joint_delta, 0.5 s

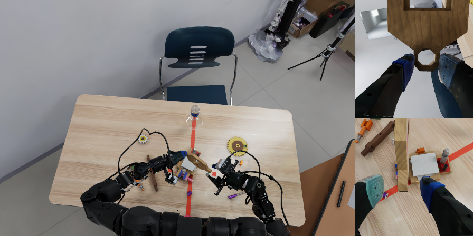R joints -8 44 -8 116 48 35 -43, 248 -70 220, 38 73 -56, 86 -51 -8, 37. L joints -32 -55 68 94 46 19 -17, 304 38 230, 49 -86 -16, 1 20 -98, 26. Camera -28 50 1249, 44 3 -90, 9 -100 1

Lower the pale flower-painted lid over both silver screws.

R531475462473477499500494 L502501497501501500500474
